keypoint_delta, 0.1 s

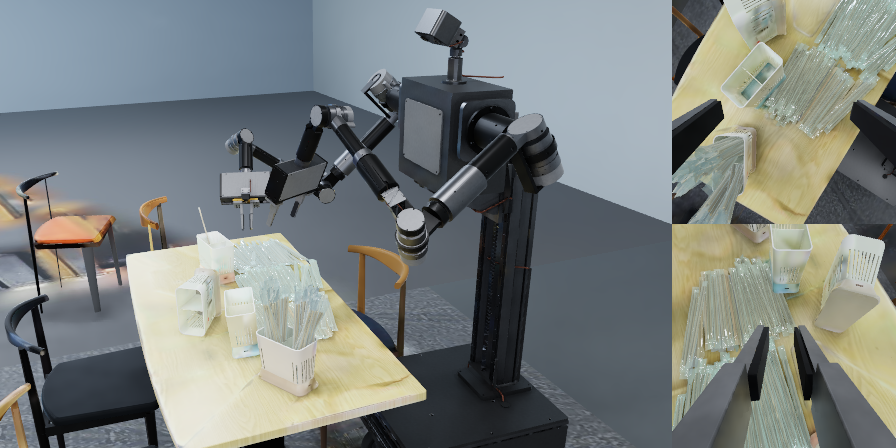R -260 688 1876, 6 75 -66, -100 1 -8, 16. L -134 569 1614, -33 91 24, 61 1 79, 82. Camera 927, 0 34 94, 100 0 0

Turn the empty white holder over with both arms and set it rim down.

R494503492517501502482502501 L500500500500500501500500500
